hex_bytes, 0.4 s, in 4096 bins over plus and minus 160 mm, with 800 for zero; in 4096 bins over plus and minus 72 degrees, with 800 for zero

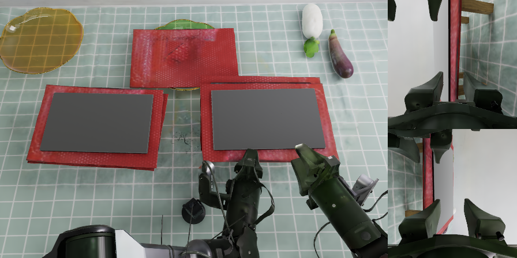R 198 643 258, -38 25 89, 0 -96 28, 38. L 106 693 272, 23 32 92, 1 94 -34, 30. Camera 813, -2 89 45, 100 2 0

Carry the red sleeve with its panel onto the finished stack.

8008008008008008009DE8117247D08297FC802BDC
